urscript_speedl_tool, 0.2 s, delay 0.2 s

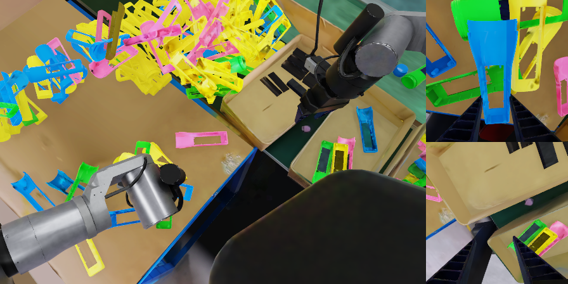R 251 686 322, -24 97 -1, 93 23 30, 61. L -113 771 147, -3 98 20, 24 -19 95, 42. Camera 878, 0 94 35, 100 0 0

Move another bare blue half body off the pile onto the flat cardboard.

speedl(in_tool([0.037, -0.279, 0.044, 0.57, -0.26, 0.06]), a=5) # right
rq_move(102) # right
speedl(in_tool([0.201, 0.108, -0.074, -0.29, 0.07, -0.44]), a=5) # left
rq_move(255) # left
